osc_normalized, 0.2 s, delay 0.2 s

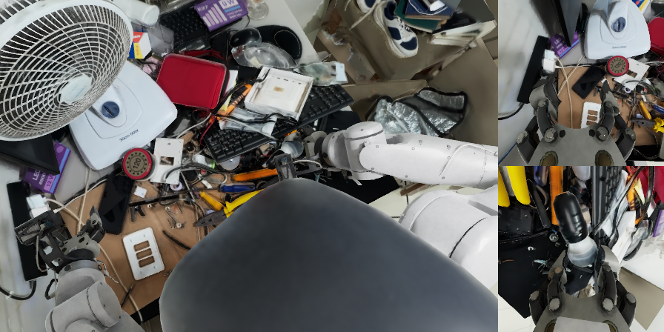R 299 -263 105, 50 20 -84, 85 -31 43, 53. L 459 242 195, 80 -13 -59, -14 -99 3, 77. Camera 166 -6 1009, 18 -15 -97, -63 -78 0

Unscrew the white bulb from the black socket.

[0.027, 0.086, 0.075, -0.107, 0.084, -0.140, 0.41, 0.000, 0.000, 0.000, 0.000, 0.000, 0.000, 0.01]
